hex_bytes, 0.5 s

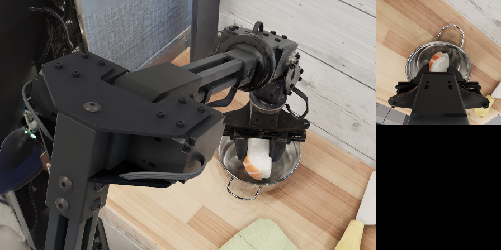R 82 558 397, 0 100 0, 100 0 -9, 28. Camera 591, 0 79 61, 100 0 0

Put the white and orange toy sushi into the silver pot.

8058088038078007FB3D2
